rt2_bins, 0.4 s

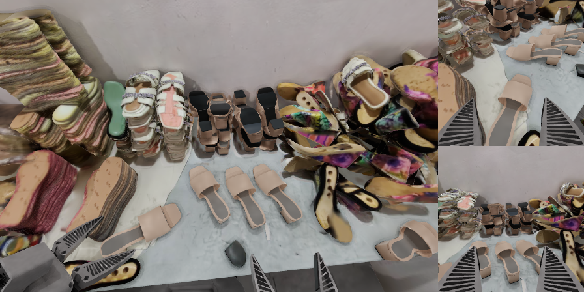R 338 -255 255, 93 0 -36, -1 -100 -2, 119. L 400 147 147, 56 -38 -73, -61 -79 -6, 119. Camera 349 -117 644, 56 -3 -83, -3 -100 2

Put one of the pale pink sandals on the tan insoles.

0 128 128 128 128 128 128 3 148 97 91 145 165 80 2
